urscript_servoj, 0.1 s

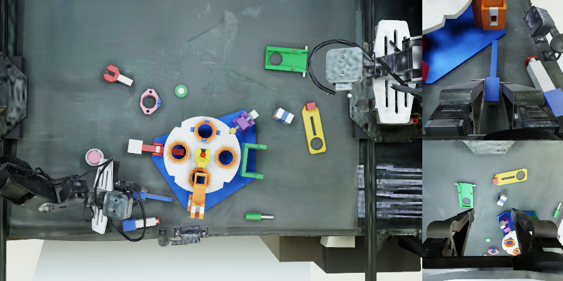R joints 1 -38 32 0 90 2, -6 -292 242, 0 10 -100, -100 1 0, 57. L joints -46 15 44 -75 -29 44, -220 120 25, -8 -72 -69, -99 12 -1, 15. Camera -122 0 852, 3 -6 -100, 0 -100 6
servoj([0.0107, -0.6700, 0.5514, 0.0071, 1.5723, 0.0354]) # right
rq_move(24) # right
servoj([-0.7950, 0.2565, 0.7744, -1.3069, -0.5072, 0.7688]) # left
rq_move(195) # left

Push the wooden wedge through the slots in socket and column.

rq_move(22) # right
servoj([-0.7891, 0.2581, 0.7559, -1.3017, -0.5127, 0.7682]) # left
rq_move(255) # left
